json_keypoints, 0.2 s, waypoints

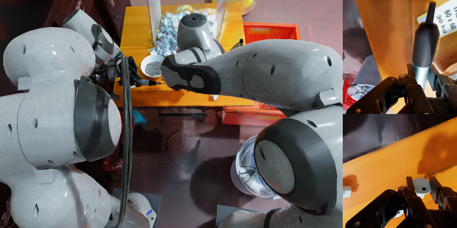R 503 64 533, -4 7 -100, 26 96 6, 30. L 498 262 549, -5 -41 -91, 100 2 -7, 26. Camera 65 1 1310, 37 12 -92, 15 -99 -7
{"right": {"points": [508.4, 55.4, 652.5, 497.0, 40.3, 531.4, 509.8, 88.3, 534.4]}, "left": {"points": [504.1, 311.4, 658.6, 521.0, 262.6, 547.9, 474.9, 261.6, 550.9]}}

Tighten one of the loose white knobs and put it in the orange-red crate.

{"right": {"points": [525.2, -1.0, 673.8, 503.1, 17.5, 556.8, 512.3, 35.4, 559.7]}, "left": {"points": [502.5, 302.5, 712.5, 501.2, 245.8, 606.3, 483.9, 238.0, 612.6]}}
